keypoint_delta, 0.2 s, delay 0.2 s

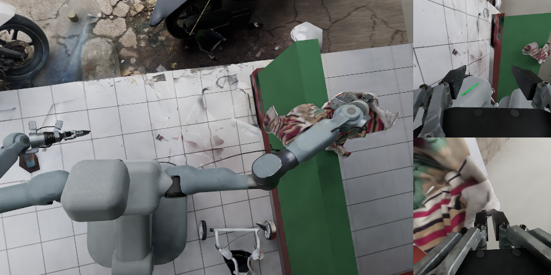R 857 908 207, 80 48 35, 9 -68 73, 9. L -433 1303 73, 89 41 20, 40 -91 8, 71. Camera 1683, 14 99 4, 99 -14 0

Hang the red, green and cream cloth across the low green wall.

R491499499501494508499507494 L500500500502496500499504499
